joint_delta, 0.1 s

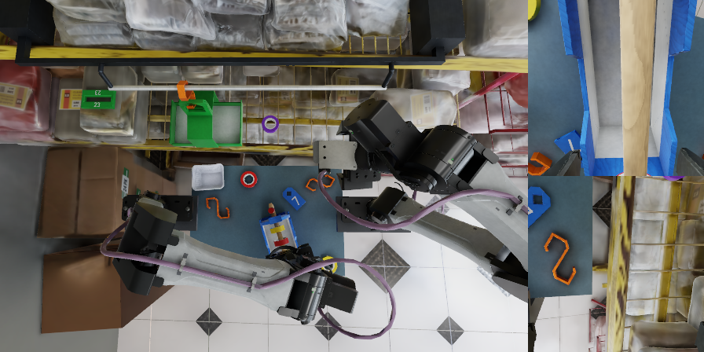R joints 49 55 60 -75 0 -44, 122 -166 204, 22 26 -94, 97 4 23, 85. L joints -108 116 98 -72 0 55, -121 -55 109, 0 2 -100, -29 96 1, 50. Camera 0 -4 775, 13 2 -99, 1 -100 -2

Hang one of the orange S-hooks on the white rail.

R500500500500500500501 L500492562429500500501
